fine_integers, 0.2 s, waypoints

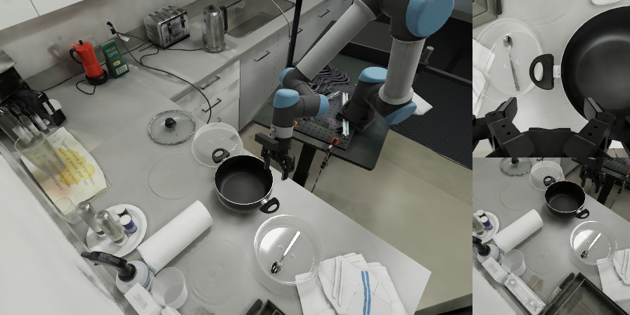R 582 -22 212, 32 25 -91, -9 -95 -29, 85. Camera 1086 293 1048, -43 -44 -79, -72 69 0
58241,-2234,21221,-28198,1928,-4513,8460

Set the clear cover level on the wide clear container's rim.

53173,-12321,22351,-27092,4190,-5681,8499
